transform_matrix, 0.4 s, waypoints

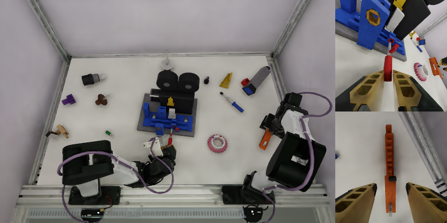R 254 -438 64, 20 -15 -97, -55 -84 1, 56. L 189 6 45, 82 -38 -43, -8 -82 56, 16. Camera -159 -4 966, 49 2 -87, 0 -100 -2
right matrix: 0.811 -0.550 0.201 0.254 -0.530 -0.835 -0.146 -0.438 0.248 0.012 -0.969 0.064; gripper: 0.056
left matrix: 0.569 -0.081 0.819 0.189 0.423 -0.824 -0.376 0.006 0.705 0.560 -0.434 0.045; gripper: 0.016

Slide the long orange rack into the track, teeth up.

right matrix: 0.813 -0.542 0.213 0.257 -0.524 -0.840 -0.140 -0.440 0.255 0.002 -0.967 0.042; gripper: 0.055
left matrix: 0.569 -0.081 0.819 0.189 0.422 -0.825 -0.375 0.006 0.706 0.559 -0.435 0.045; gripper: 0.000
